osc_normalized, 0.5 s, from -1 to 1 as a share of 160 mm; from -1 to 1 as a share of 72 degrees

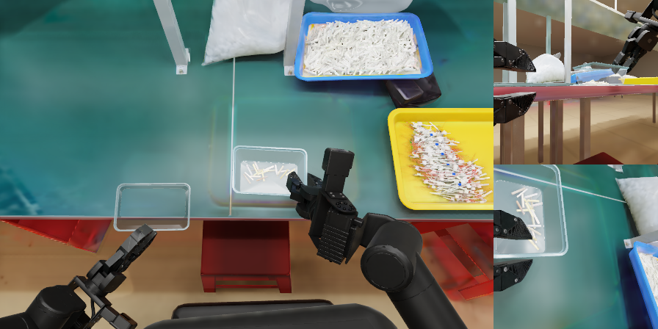R 406 -112 50, 63 14 -76, -4 -98 -21, 30. L 290 251 6, 77 -64 1, 1 0 -100, 32. Camera 148 2 847, 35 2 -94, 1 -100 -2

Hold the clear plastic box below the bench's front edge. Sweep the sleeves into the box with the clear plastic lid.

[-0.124, -0.030, 0.144, 0.002, -0.001, 0.000, 0.25, -0.138, 0.036, 0.005, 0.002, 0.005, 0.002, 0.20]
